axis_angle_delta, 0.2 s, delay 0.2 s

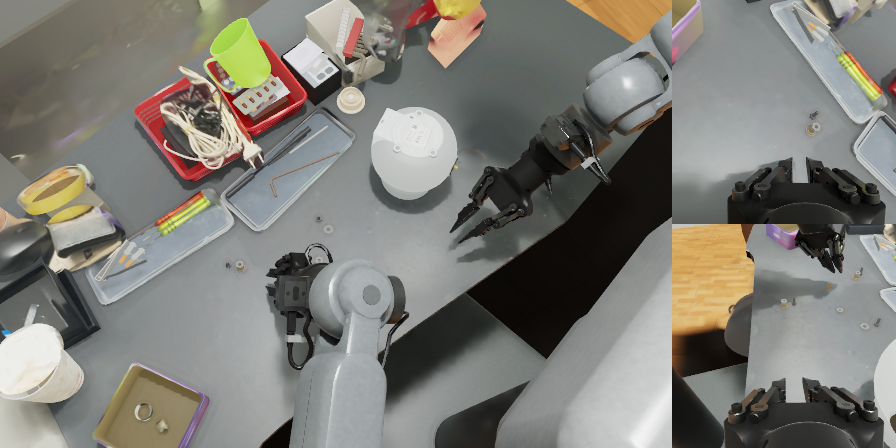R 254 -152 77, 18 68 -71, 97 -26 0, 21. L 429 95 41, 54 8 -83, 61 -72 33, 17. Camera 169 229 973, 25 -27 -93, -74 -67 0

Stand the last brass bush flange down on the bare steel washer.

right position: 0.0 0.0 0.0; rotation: 0.03 0.44 0.90 0.1; gripper: 2.1
left position: -3.2 -1.4 -0.9; rotation: 0.74 -0.30 -0.60 32.1; gripper: 1.8
